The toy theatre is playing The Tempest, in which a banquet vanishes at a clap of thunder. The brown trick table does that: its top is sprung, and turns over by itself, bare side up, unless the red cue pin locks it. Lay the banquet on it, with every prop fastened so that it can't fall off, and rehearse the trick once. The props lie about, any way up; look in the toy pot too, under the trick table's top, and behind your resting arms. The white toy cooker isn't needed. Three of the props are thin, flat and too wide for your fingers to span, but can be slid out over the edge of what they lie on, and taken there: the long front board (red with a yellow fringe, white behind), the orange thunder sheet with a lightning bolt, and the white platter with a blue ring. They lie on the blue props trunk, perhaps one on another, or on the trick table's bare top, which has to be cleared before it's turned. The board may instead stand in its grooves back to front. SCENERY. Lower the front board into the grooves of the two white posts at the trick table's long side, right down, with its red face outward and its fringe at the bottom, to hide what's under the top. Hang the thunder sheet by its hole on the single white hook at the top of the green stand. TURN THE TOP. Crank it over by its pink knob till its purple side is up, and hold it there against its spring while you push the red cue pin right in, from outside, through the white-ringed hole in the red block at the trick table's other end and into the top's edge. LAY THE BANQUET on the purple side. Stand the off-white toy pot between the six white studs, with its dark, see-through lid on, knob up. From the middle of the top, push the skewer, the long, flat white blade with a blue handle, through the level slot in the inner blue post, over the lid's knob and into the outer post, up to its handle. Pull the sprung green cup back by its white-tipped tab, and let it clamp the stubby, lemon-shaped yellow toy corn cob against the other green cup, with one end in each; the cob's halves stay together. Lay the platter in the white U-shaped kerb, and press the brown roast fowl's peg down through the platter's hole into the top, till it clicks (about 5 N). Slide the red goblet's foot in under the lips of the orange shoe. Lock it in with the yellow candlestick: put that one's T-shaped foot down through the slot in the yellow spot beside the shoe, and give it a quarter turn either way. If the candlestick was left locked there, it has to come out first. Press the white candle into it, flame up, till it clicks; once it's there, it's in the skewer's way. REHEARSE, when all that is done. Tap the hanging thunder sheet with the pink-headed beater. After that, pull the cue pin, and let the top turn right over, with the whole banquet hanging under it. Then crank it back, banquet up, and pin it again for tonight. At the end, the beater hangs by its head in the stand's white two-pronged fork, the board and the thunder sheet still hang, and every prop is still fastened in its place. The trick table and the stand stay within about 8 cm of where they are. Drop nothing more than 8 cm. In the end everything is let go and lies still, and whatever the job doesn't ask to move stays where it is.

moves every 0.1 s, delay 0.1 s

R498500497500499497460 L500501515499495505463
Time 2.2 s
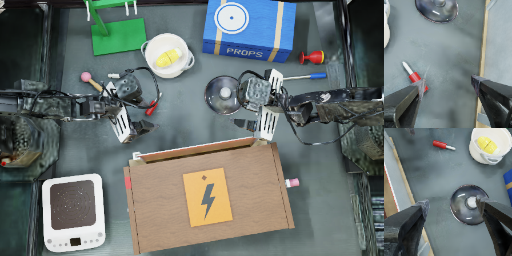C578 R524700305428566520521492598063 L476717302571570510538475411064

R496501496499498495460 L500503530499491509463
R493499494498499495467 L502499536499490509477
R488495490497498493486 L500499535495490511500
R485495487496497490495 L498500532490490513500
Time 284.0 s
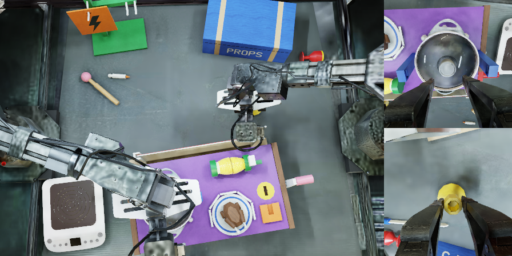C578 R541727309527596494404527502023 L487681248502599488401500485039

R502502501
hold
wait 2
R501501500500499499514
R501501500500500499513
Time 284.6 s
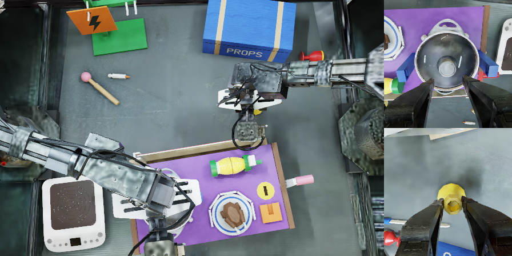C578 R542727310527596494404527502023 L487681248502599488401500485039

R500501500500500499510
hold
hold
R498498500
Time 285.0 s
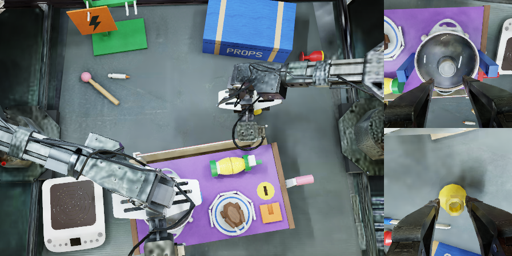C578 R543728310529596494404529502034 L487681248502599488401500485039

hold
R498498500
R497493500
R494486501
R492477501
R491470501
R496474504501508503522
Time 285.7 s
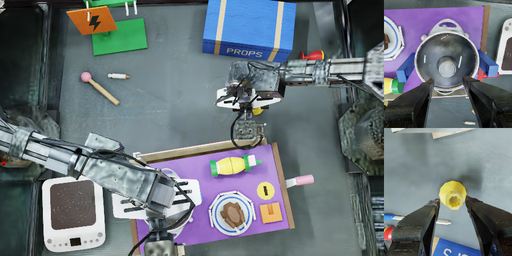C578 R541723310530595494405530502034 L487681248502599488401500485039

R501481505502516503522
R505486507502521503511
R508488507501522503500
R510491505500523502500
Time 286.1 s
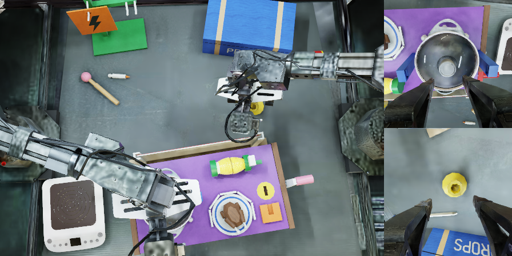C578 R542719312527596491406528520055 L487681248502599488401500485039

R511492505500523502500
R510493505501523502500
R510494505501523502500
R510495505500523501500
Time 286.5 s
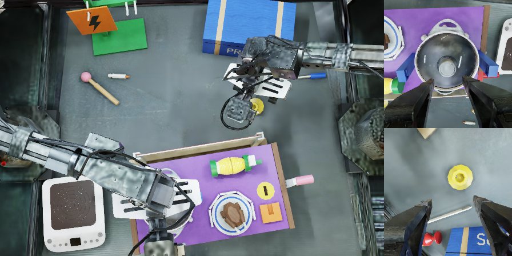C578 R545717314523596485416527547055 L487681248502599488401500485039

R510496506500522501500
R510496506501522501500
R509496505501523502500
R509496505500523501500
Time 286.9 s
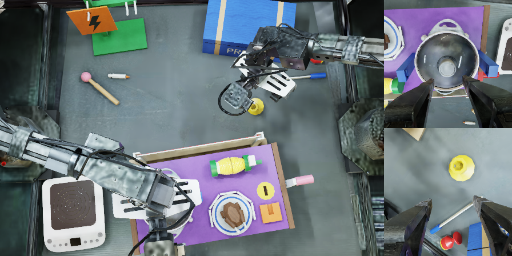C578 R549716317517596480435526571055 L487681248502599488401500485039

R509496505500523501500
R510497505500523501500
R509497505500523501500
R509497505500523501500
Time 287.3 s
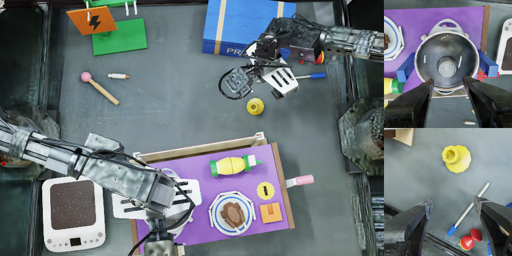C578 R552716319512596477454526585055 L487681248502599488401500485039

R509498505500523501500
R509497506500523501500
R509497506500523500500
R509498506499523500500
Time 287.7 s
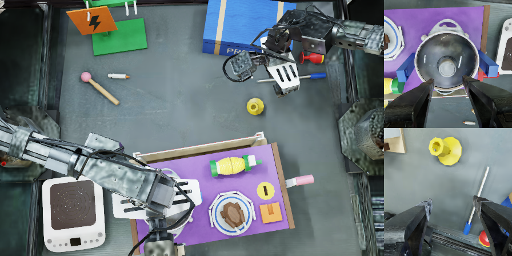C578 R555715321506596474481527594055 L487681248502599488401500485039

R509499505499523500500
R509499505499523500500
R509499506500523500500
R509499505500522500500
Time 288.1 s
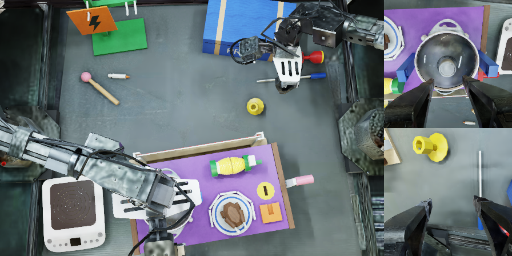C578 R558715324500596472509527596055 L487681248502599488401500485039

R508499506499522500500
R508499505499523500500
R509499506499523500500
R509499506499523500500
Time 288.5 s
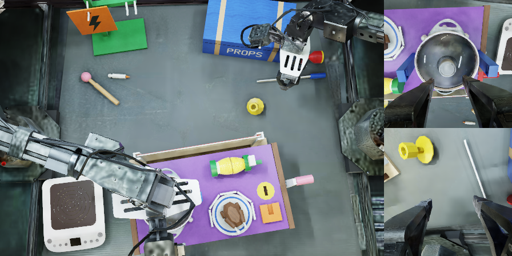C578 R562715326494596472535528589055 L487681248502599488401500485039

R509500506499523500500
R508500506499523500500
R509500506498523500500
R509500506498523500500
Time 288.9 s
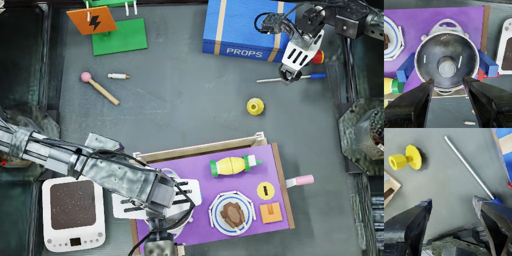C578 R565715328488596473559528575055 L487681248502599488401500485039

R509501507498523499500
R509501506498523499500
R508500506498522500500
R509500506498523500500
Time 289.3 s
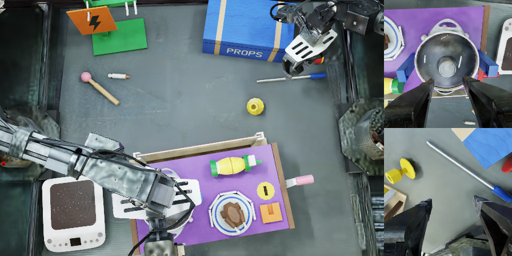C578 R568715330483595475579529555055 L487681248502599488401500485039

R509501506498523500500
R509501507498523499500
R509502506497523499500
R509502506497522499500
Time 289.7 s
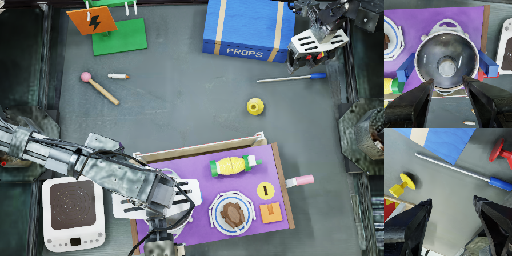C578 R571716332478595477591529529055 L487681248502599488401500485039

R510502507497522500500
R509502507497522500500
R509501507497523500500
R509502506496523500500
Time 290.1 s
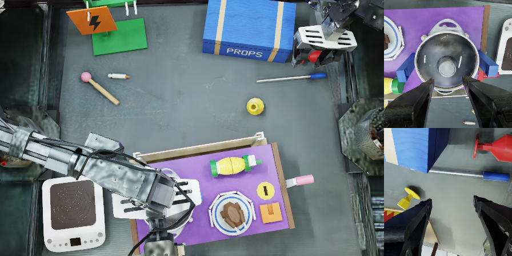C578 R574716335473594480596528502055 L487681248502599488401500485039

R510503505496523499500
R510503506496523499500
R509503506496522500500
R509503506496522500500
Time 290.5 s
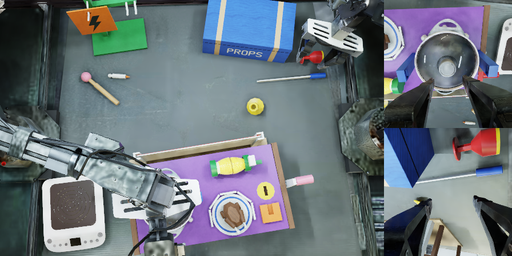C578 R577717337469594483593526473055 L487681248502599488401500485039

R510503506496523500500
R510503506496523500500
R510503506496523500500
R510504506496522500500
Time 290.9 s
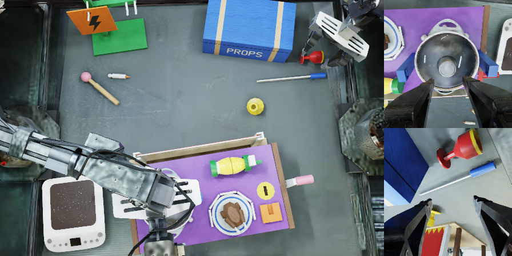C578 R580717339466593487582523447055 L487681248502599488401500485039

R510504506496522500500
R510504506495522500500
R510504505495522500500
R510504506495522501500
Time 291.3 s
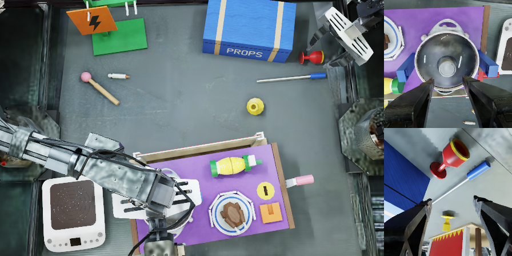C578 R583718342463592491564519426055 L487681248502599488401500485039

R510504506495523501500
R510505506495523501500
R510505506495522501500
R510506505495521501500
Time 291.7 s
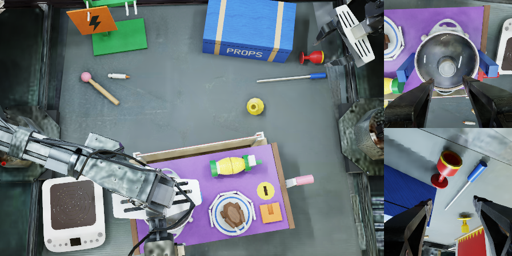C578 R586719344460592496541514410055 L487681248502599488401500485039

R509506504495519501500
R507506503496515501500
R506506503496514501500
R506507503496514501500
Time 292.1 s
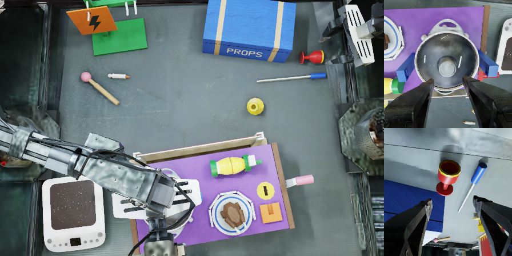C578 R589720346459591500519509402055 L487681248502599488401500485039

R507508502496514501500
R506508500496510501500
R504507499497505500500
R502506498498503500500
